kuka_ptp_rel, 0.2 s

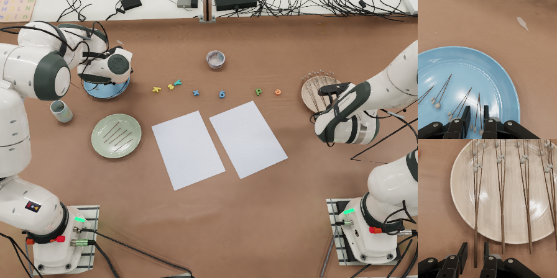R joints -4 11 21 -168 22 200 -14, 391 -447 37, 34 4 -94, 14 -99 1, 26. L joints -21 35 10 -116 77 163 -117, 636 405 21, 50 28 -82, 49 -87 0, 22. Camera -238 22 1154, 44 -1 -90, -3 -100 -1

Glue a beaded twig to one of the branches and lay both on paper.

R: PTP_REL {A1 0.04, A2 0.19, A3 -0.06, A4 0.18, A5 0.00, A6 0.22, A7 0.03}
R: GRIP(0.0)
L: PTP_REL {A1 -0.11, A2 -0.06, A3 0.07, A4 -0.24, A5 0.25, A6 0.05, A7 -0.26}
L: GRIP(21.3)
